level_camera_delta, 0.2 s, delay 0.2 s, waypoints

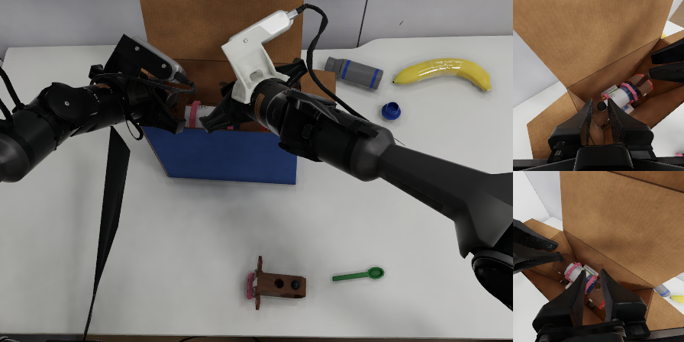R -65 619 410, -44 61 66, 83 -1 56, 23. L -176 644 418, 40 70 59, 81 3 -58, 25. Camera 851, -5 92 40, 100 5 0

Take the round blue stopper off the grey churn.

R516475482496503498501 L492471477496503502499
